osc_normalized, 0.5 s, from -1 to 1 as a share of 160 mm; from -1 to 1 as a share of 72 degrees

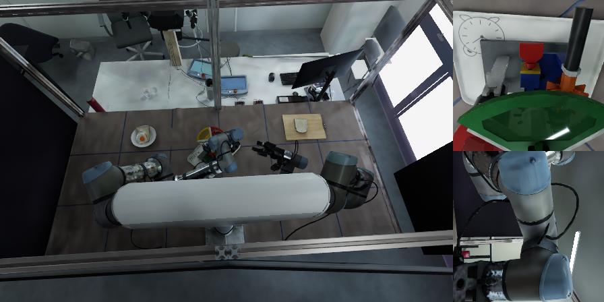R 378 -203 471, 34 92 21, -8 -19 98, 87. L 523 15 272, 33 39 -86, -78 63 -1, 8. Camera -192 -6 1651, 42 -3 -91, -7 -100 0

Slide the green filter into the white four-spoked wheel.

[0.000, 0.000, 0.000, 0.000, 0.000, 0.000, -1.00, 0.001, 0.004, -0.025, 0.000, 0.000, 0.000, 1.00]
